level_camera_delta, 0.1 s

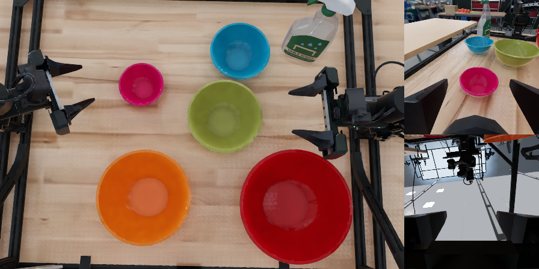R 196 703 176, -99 -11 0, 1 -11 -99, 80. L -266 774 257, 88 30 38, 39 2 -92, 80. Camera 929, 1 98 18, 100 -1 0

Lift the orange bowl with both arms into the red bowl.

R494503497498501497500 L500500493501502501500
